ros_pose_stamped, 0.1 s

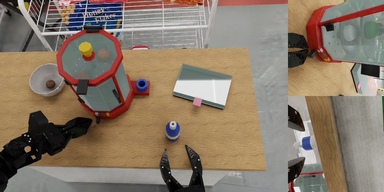R 352 -231 54, 98 21 6, -21 97 14, 61. L 453 57 26, 56 -62 -54, -74 -67 0, 0. Camera 151 -204 851, 43 8 -90, 1 -100 -9
right_pose: {position: {x: 0.3524, y: -0.2311, z: 0.0538}, orientation: {x: -0.023, y: 0.685, z: 0.128, w: 0.717}}
right_gripper: {position: 0.0613}
left_pose: {position: {x: 0.4528, y: 0.0565, z: 0.0258}, orientation: {x: 0.804, y: -0.354, z: 0.436, w: 0.193}}
left_gripper: {position: 0.0000}

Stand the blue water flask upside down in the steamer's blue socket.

right_pose: {position: {x: 0.3490, y: -0.2391, z: 0.0405}, orientation: {x: -0.071, y: 0.689, z: 0.092, w: 0.715}}
right_gripper: {position: 0.0623}
left_pose: {position: {x: 0.4530, y: 0.0568, z: 0.0258}, orientation: {x: 0.804, y: -0.354, z: 0.437, w: 0.192}}
